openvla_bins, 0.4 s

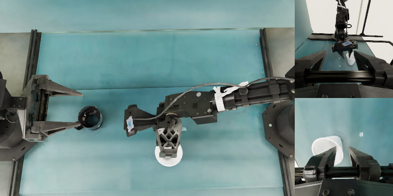R 55 128 782, -2 50 86, 1 -87 50, 30. L -168 26 608, 100 2 7, 1 95 -32, 67. Camera 855, -1 -30 -95

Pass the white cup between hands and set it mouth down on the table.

128 128 128 128 128 128 5 128 128 128 128 128 128 255
